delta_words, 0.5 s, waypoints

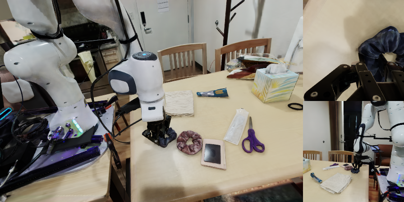R -42 454 418, -1 100 0, 72 0 70, 26. Camera 471, -9 53 84, 99 17 0

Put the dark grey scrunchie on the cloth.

R left 1 up 40 away 1 tipaway 0 close 26
